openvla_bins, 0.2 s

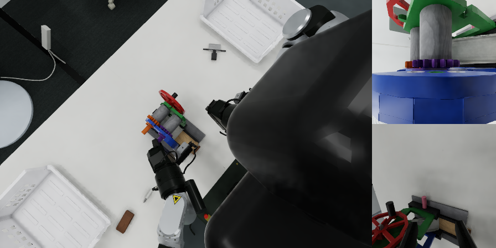R 103 -36 813, -39 -15 91, 66 64 38, 53. L -103 75 775, -36 -72 60, 37 48 80, 25. Camera 932, 0 -19 -98

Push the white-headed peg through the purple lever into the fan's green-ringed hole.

128 128 128 128 128 128 146 128 128 128 128 128 129 86
